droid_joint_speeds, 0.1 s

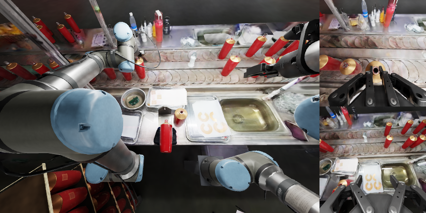R joints -74 -54 -110 -79 84 14, 368 -370 429, 49 0 -87, 0 -100 0, 87. L joints -88 -104 -99 -33 92 -2, 701 207 258, 57 5 -82, 8 -100 0, 23. Camera 48 2 766, 45 4 -89, 4 -100 -3

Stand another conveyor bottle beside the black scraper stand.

[0.00, 0.00, 0.00, 0.00, 0.00, 0.00, 0.00, -0.45, 0.74, -0.55, -0.34, 0.29, -0.49, 1.00]
